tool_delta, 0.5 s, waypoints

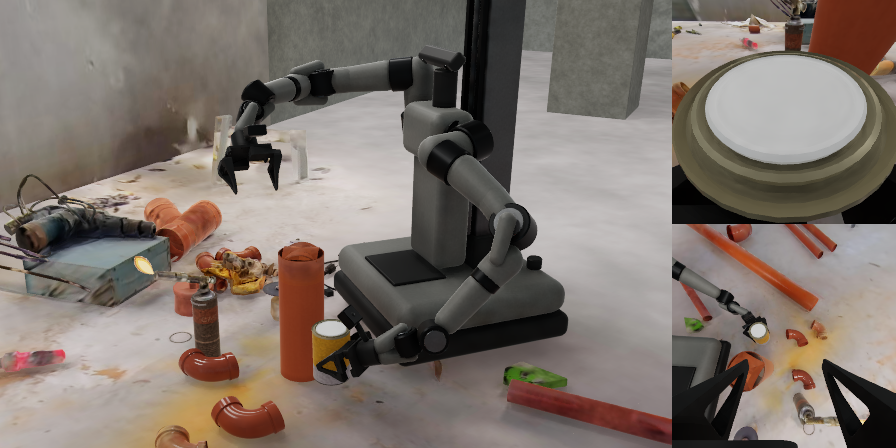R -177 480 1554, 26 70 -66, -92 -3 -39, 90. L -11 851 1450, -80 39 46, 49 -1 87, 84. Camera 974, 0 34 94, 100 0 0

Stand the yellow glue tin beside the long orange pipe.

R500500500 L423540445508496497459
